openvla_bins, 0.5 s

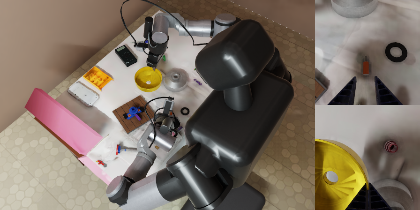R -17 -188 1315, -18 47 86, 43 -75 50, 3. L 62 50 1253, 22 -31 93, 96 24 -15, 30. Camera 1153, -1 -50 -86

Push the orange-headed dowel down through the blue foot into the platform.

129 128 129 128 128 128 0 128 128 128 128 128 128 71
